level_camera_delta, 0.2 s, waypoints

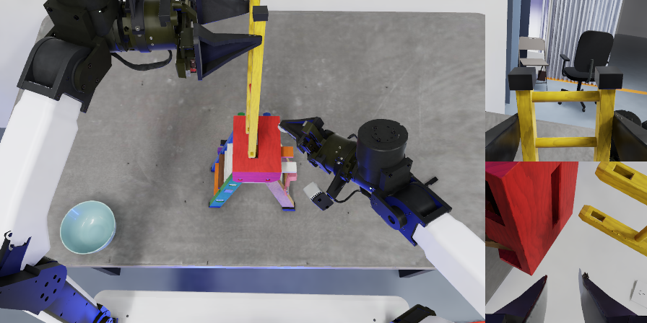R 81 563 320, -68 34 64, -46 -89 -1, 22. L 7 332 332, 100 3 7, 7 -15 -99, 61. Camera 839, 0 91 41, 100 0 0

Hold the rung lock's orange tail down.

R500500500500500500501 L506511482516509497459
